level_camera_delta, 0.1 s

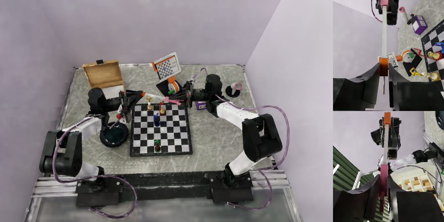R 38 678 471, -99 9 6, 6 92 -39, 14. L -106 707 512, 97 0 23, 9 93 -36, 15. Camera 953, 2 86 52, 100 -2 0

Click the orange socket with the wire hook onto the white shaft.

R500502500500500500519 L501501499499501500485
